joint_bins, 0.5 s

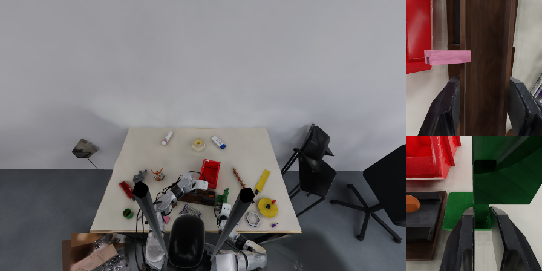R joints -25 -56 57 -17 60 -19 -52, 309 -156 40, 94 -5 -34, -8 -99 -9, 12. L joints -98 23 -76 44 -17 35 -73, 349 7 79, -2 -24 -97, -100 8 0, 37. Camera -49 -47 1061, 65 3 -76, 6 -100 1

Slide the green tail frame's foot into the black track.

127 140 131 142 122 126 130 0 128 128 128 128 128 128 128 0
